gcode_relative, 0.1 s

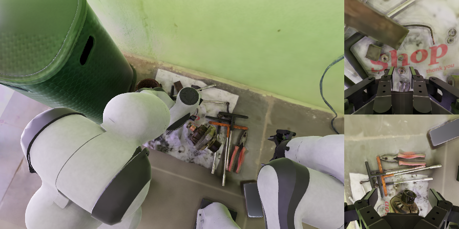R 335 -228 335, 3 0 -100, -100 0 -3, 85. L 427 89 38, 1 0 -100, -26 -97 0, 25. Camera 231 80 921, 20 7 -98, 34 -94 0

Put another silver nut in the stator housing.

T2 G91 G1 X-0.1 Y0.2 Z-1.8 A0.0 B0.0 C0.0 S25.0
